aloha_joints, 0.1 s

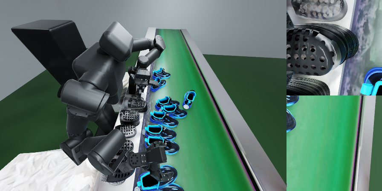R joints 25 -11 -32 -155 -3 72 43, 370 -328 209, 77 23 -59, 26 -96 -4, 108. L joints -86 43 -110 -159 169 -36 79, 132 71 185, -17 -3 -98, 18 -98 0, 66. Camera 242 -412 782, -9 65 -75, 99 13 0
[-1.500, 0.751, -1.915, -2.770, 2.954, -0.623, 1.376, 0.61, 0.440, -0.196, -0.551, -2.698, -0.058, 1.259, 0.744, 1.00]

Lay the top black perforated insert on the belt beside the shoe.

[-1.500, 0.750, -1.915, -2.770, 2.953, -0.623, 1.376, 0.64, 0.440, -0.196, -0.551, -2.698, -0.058, 1.259, 0.744, 1.00]
